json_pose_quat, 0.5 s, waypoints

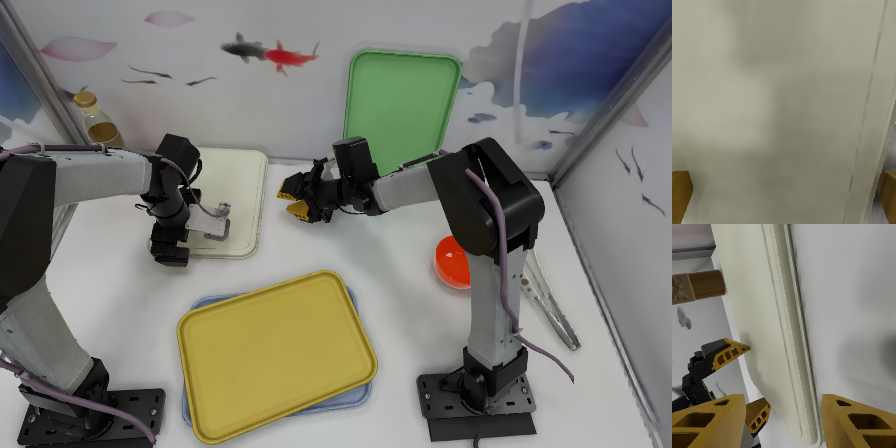R 392 14 56, 23 84 -49, -19 -45 -87, 37. L 332 222 20, 17 1 -99, -98 7 -17, 94. Camera -119 1 707, 57 -11 -82, -7 -99 9
{"right": {"position": [0.392, 0.014, 0.056], "rotation": [0.503, -0.851, 0.142, -0.050], "gripper": 0.037}, "left": {"position": [0.332, 0.222, 0.020], "rotation": [0.065, -0.681, 0.728, -0.055], "gripper": 0.094}}

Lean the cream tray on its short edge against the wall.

{"right": {"position": [0.395, 0.048, 0.062], "rotation": [0.535, -0.828, 0.166, -0.022]}, "left": {"position": [0.344, 0.218, 0.018], "rotation": [0.063, -0.684, 0.724, -0.061]}}
